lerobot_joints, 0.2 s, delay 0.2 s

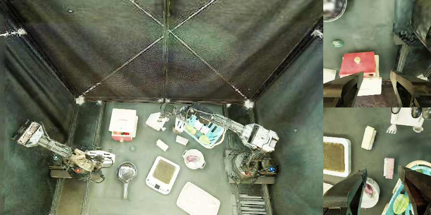R joints -31 6 4 17 65 -17, 177 -67 206, -10 35 -93, 93 -29 -21, 50. L joints -22 -33 52 26 86 66, 46 318 165, 50 4 -86, 5 100 7, 46. Camera -210 6 1259, 43 1 -90, 3 -100 0
{"right_j1.pos": -31.4, "right_j2.pos": 5.6, "right_j3.pos": 4.4, "right_j4.pos": 17.2, "right_j5.pos": 65.3, "right_j6.pos": -16.9, "right_grip.pos": 80, "left_j1.pos": -22.4, "left_j2.pos": -32.6, "left_j3.pos": 51.7, "left_j4.pos": 26.3, "left_j5.pos": 85.7, "left_j6.pos": 65.7, "left_grip.pos": 73}

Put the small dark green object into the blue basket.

{"right_j1.pos": -24.1, "right_j2.pos": 11.3, "right_j3.pos": -3.2, "right_j4.pos": 11.6, "right_j5.pos": 63.2, "right_j6.pos": -7.4, "right_grip.pos": 79, "left_j1.pos": -22.4, "left_j2.pos": -32.6, "left_j3.pos": 51.7, "left_j4.pos": 26.3, "left_j5.pos": 85.7, "left_j6.pos": 65.7, "left_grip.pos": 73}
